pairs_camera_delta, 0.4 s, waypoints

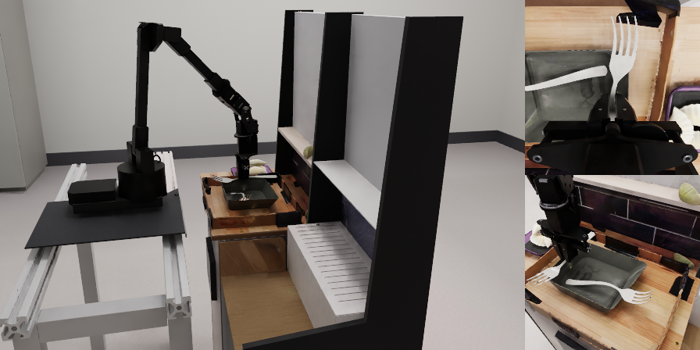R -48 -2 1225, 1 95 32, -19 -31 93, 7. Camera 451, 0 -94 -33

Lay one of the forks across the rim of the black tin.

position x=+0 y=+0 z=+0 rotation rx=-0.1 ry=-0.4 rz=-0.3 grip=+12
